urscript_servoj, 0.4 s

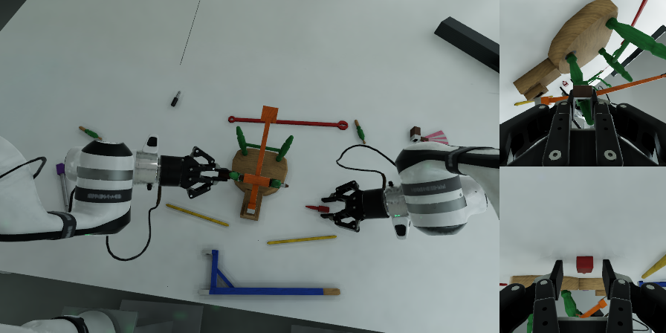R joints 16 8 -7 -146 81 129 34, 411 -180 14, 2 76 -65, -100 4 1, 45. L joints -4 -1 -15 -150 -105 124 10, 432 115 104, 25 -89 -39, 78 -5 62, 22. Camera 140 8 756, 45 5 -89, 14 -99 1
servoj([0.2877, 0.1406, -0.1195, -2.5484, 1.4094, 2.2561, 0.5855]) # right
rq_move(125) # right
servoj([-0.0711, -0.0159, -0.2658, -2.6216, -1.8333, 2.1722, 0.1829]) # left
rq_move(191) # left

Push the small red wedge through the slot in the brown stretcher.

servoj([0.2888, 0.1210, -0.1253, -2.5619, 1.4066, 2.2536, 0.5882]) # right
rq_move(122) # right
rq_move(254) # left
